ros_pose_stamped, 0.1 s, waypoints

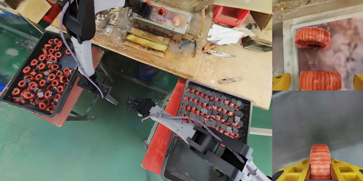R -112 -638 0, 1 1 -100, -97 24 -1, 19. L 538 61 135, 68 -15 -72, -21 -98 0, 76. Camera -77 -168 654, 23 12 -96, 41 -91 -1
right_pose: {position: {x: -0.1119, y: -0.6380, z: 0.0003}, orientation: {x: -0.615, y: 0.789, z: -0.001, w: 0.005}}
right_gripper: {position: 0.0190}
left_pose: {position: {x: 0.5376, y: 0.0611, z: 0.1350}, orientation: {x: 0.922, y: -0.098, z: 0.372, w: 0.042}}
left_gripper: {position: 0.0758}

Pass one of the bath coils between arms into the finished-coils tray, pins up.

right_pose: {position: {x: -0.1177, y: -0.6356, z: -0.0060}, orientation: {x: -0.613, y: 0.790, z: 0.006, w: 0.009}}
right_gripper: {position: 0.0000}
left_pose: {position: {x: 0.5419, y: 0.0619, z: 0.1309}, orientation: {x: 0.924, y: -0.098, z: 0.367, w: 0.039}}
left_gripper: {position: 0.0759}
